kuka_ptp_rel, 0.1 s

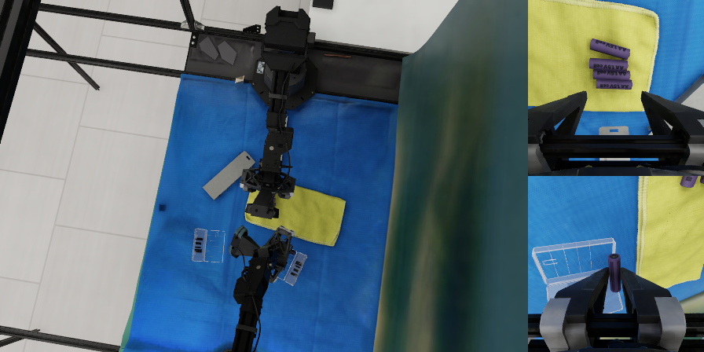R joints -3 12 28 -25 36 -60, 79 -69 50, 28 25 -93, 20 93 32, 13. L joints 1 7 29 -3 43 4, 2 92 56, -1 -18 -98, -100 3 1, 65. Camera 25 -94 1302, -3 18 -98, 99 16 0

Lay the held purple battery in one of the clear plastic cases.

R: GRIP(6.1)
L: GRIP(66.8)
